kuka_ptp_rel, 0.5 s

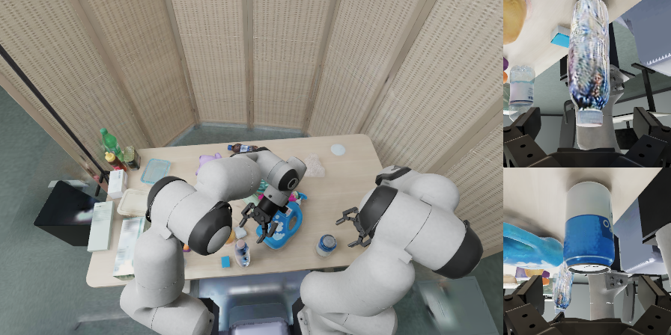R joints -26 8 -16 -140 26 94 -31, 264 -349 142, -27 79 -54, -95 -32 1, 85. L joints -24 22 -19 -114 4 77 -44, 263 16 177, -62 57 -53, -71 -70 8, 85. Camera -85 -1 1151, 55 0 -83, -2 -100 -2

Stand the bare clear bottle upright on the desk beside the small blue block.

R: GRIP(85.0)
L: PTP_REL {A1 -0.44, A2 -0.14, A3 0.42, A4 -0.05, A5 -0.14, A6 -0.03, A7 0.18}
